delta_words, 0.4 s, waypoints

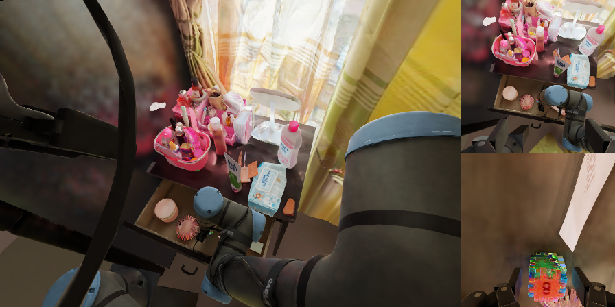R -162 794 237, -17 98 6, -37 0 -93, 63. L -176 184 151, 9 91 42, 98 0 -20, 88. Camera 696, -8 81 59, 100 10 0

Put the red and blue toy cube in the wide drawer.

R up 18 tipaway 0 open 25 L right 0 tipaway 0
